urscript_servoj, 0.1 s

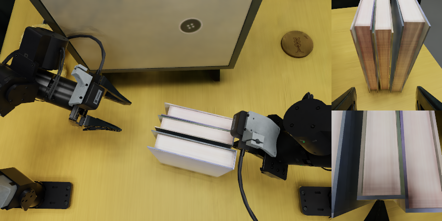R joints 67 62 54 -41 -6 -6, 102 -111 206, 16 65 -74, 97 -24 -1, 0. L joints -31 74 55 -41 61 55, 163 132 223, -24 -88 -42, -97 25 3, 58. Camera 3 7 713, 33 6 -94, 2 -100 -5
servoj([1.1748, 1.0748, 0.9494, -0.7130, -0.1096, -0.1099]) # right
rq_move(255) # right
servoj([-0.5362, 1.2889, 0.9665, -0.7209, 1.0684, 0.9557]) # left
rq_move(104) # left

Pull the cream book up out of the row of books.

servoj([1.1975, 1.1661, 1.0659, -0.7114, -0.0926, -0.0964]) # right
servoj([-0.5219, 1.2571, 0.9305, -0.6747, 1.0832, 0.9340]) # left
rq_move(103) # left
